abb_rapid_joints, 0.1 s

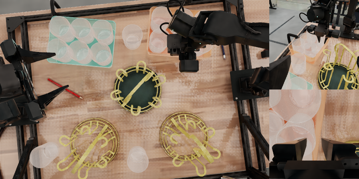R joints -32 95 65 -53 -4 -25, 158 -191 92, 1 12 -99, -99 11 0, 30. L joints 26 43 52 -28 3 0, 84 184 343, 27 -91 -32, -96 -28 0, 80. Camera 0 9 799, 4 -1 -100, -11 -99 1
T_ROB_R: MoveAbsJ [-31.6,94.9,65.1,-53.4,-3.5,-25.3], vmax, fine, tool0;
T_ROB_R: g_MoveTo 30.5;
T_ROB_L: MoveAbsJ [25.7,42.9,52.4,-27.5,3.0,-0.2], vmax, fine, tool0;
T_ROB_L: g_MoveTo 79.8;

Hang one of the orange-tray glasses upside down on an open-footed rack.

T_ROB_R: MoveAbsJ [-31.7,95.0,64.5,-52.7,-3.6,-25.4], vmax, fine, tool0;
